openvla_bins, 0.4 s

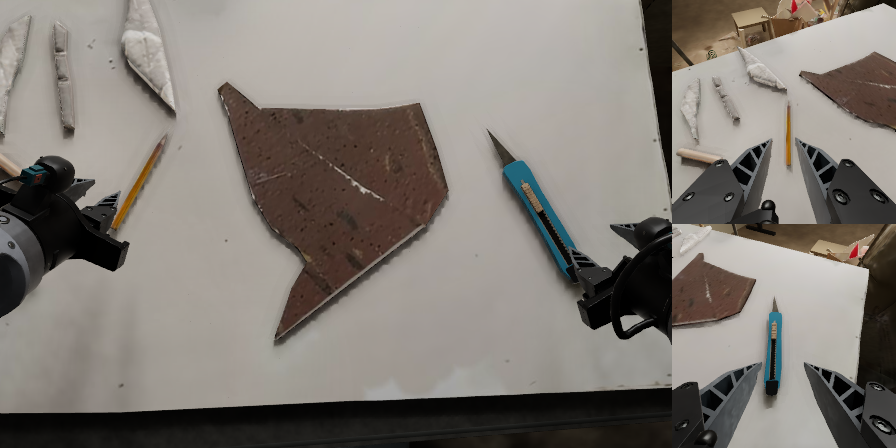R 256 18 803, -29 -38 88, 89 -45 10, 47. L -232 -27 806, 24 -36 90, 91 42 -7, 27. Camera 854, 1 -18 -98

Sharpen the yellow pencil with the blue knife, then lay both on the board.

124 128 135 126 129 127 151 130 130 134 128 128 128 84
